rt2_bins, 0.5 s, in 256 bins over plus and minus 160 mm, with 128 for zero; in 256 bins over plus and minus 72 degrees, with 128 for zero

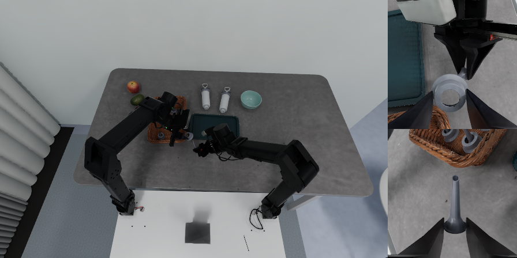R 254 11 84, 18 75 -64, 63 -59 -51, 21. L 278 56 178, 0 -58 -81, -98 17 -12, 31. Camera -185 22 953, 54 0 -84, 2 -100 1

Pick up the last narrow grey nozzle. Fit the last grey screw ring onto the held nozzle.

0 141 126 139 115 67 168 255 127 129 128 128 128 127 255
